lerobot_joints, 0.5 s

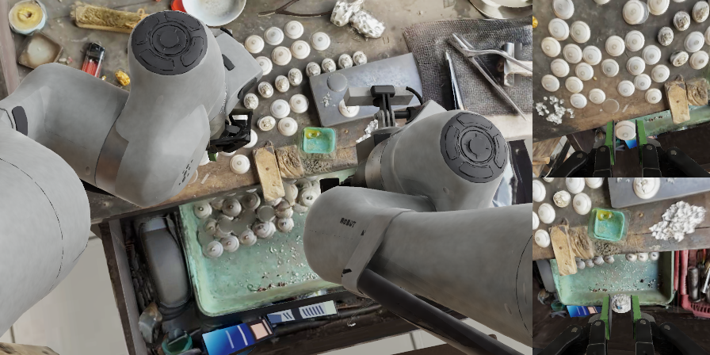R joints 17 0 18 -161 47 171 -13, 350 -101 58, 12 22 -97, 6 -97 -22, 25. L joints -2 6 -25 -143 4 148 -23, 418 93 87, 0 0 -100, -10 -99 0, 26. Camera 118 30 1101, 24 -2 -97, -8 -100 0
{"right_j1.pos": 17.3, "right_j2.pos": 0.2, "right_j3.pos": 17.7, "right_j4.pos": -161.2, "right_j5.pos": 46.8, "right_j6.pos": 170.9, "right_j7.pos": -12.7, "right_grip.pos": 28, "left_j1.pos": -1.9, "left_j2.pos": 5.8, "left_j3.pos": -24.9, "left_j4.pos": -143.3, "left_j5.pos": 4.3, "left_j6.pos": 148.1, "left_j7.pos": -23.4, "left_grip.pos": 30}

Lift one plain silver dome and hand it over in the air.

{"right_j1.pos": 27.2, "right_j2.pos": 13.1, "right_j3.pos": 13.1, "right_j4.pos": -149.6, "right_j5.pos": 118.1, "right_j6.pos": 178.9, "right_j7.pos": -77.7, "right_grip.pos": 0, "left_j1.pos": -1.9, "left_j2.pos": 5.8, "left_j3.pos": -24.9, "left_j4.pos": -143.3, "left_j5.pos": 4.3, "left_j6.pos": 148.1, "left_j7.pos": -23.4, "left_grip.pos": 0}
